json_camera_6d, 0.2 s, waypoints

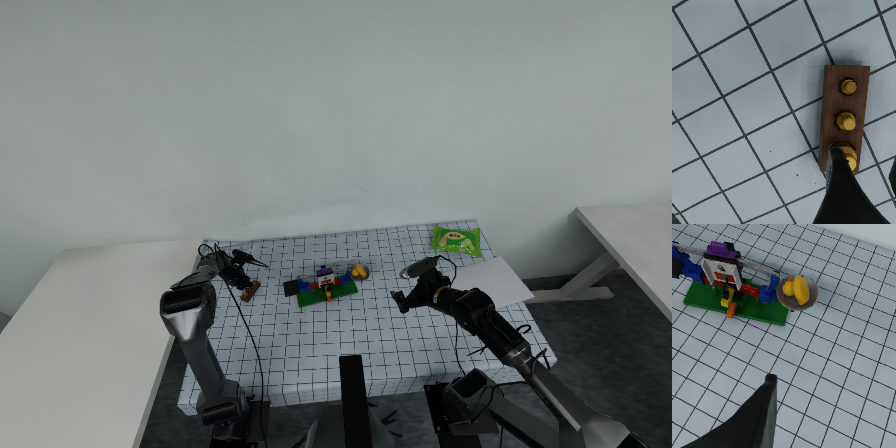R 197 169 722, -28 4 96, 89 -36 28, 91. L -348 229 1015, 11 53 84, 90 31 -31, 29. Camera 984, -3 -66 -75
{"right": {"position": [0.197, 0.169, 0.722], "rotation": [-0.359, -0.931, -0.070, 0.890, -0.364, 0.276], "gripper": 0.091}, "left": {"position": [-0.348, 0.229, 1.015], "rotation": [0.428, -0.789, 0.440, 0.897, 0.312, -0.312], "gripper": 0.029}}

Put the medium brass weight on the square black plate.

{"right": {"position": [0.198, 0.169, 0.722], "rotation": [-0.358, -0.931, -0.070, 0.890, -0.363, 0.275], "gripper": 0.092}, "left": {"position": [-0.347, 0.233, 1.021], "rotation": [0.428, -0.788, 0.443, 0.897, 0.310, -0.315], "gripper": 0.028}}
